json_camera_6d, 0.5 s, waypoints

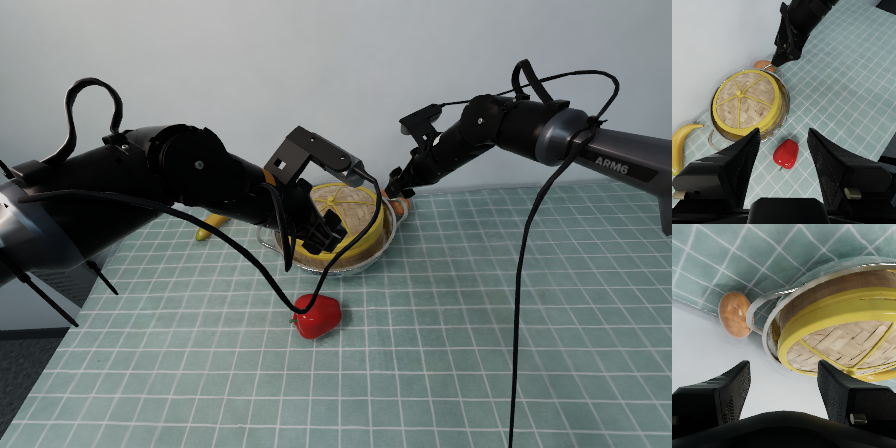R 130 -78 579, -32 25 92, -78 47 -40, 59. L -19 -3 419, 48 19 86, 68 54 -50, 59. Camera 548, -7 -69 -72
{"right": {"position": [0.130, -0.078, 0.579], "rotation": [0.533, 0.845, -0.045, -0.785, 0.474, -0.400], "gripper": 0.059}, "left": {"position": [-0.019, -0.003, 0.419], "rotation": [0.558, -0.820, -0.126, 0.678, 0.538, -0.501], "gripper": 0.059}}

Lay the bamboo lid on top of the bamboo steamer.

{"right": {"position": [0.209, -0.097, 0.561], "rotation": [0.443, 0.896, -0.043, -0.857, 0.409, -0.314], "gripper": 0.060}, "left": {"position": [-0.019, -0.003, 0.419], "rotation": [0.558, -0.820, -0.126, 0.678, 0.538, -0.501], "gripper": 0.060}}
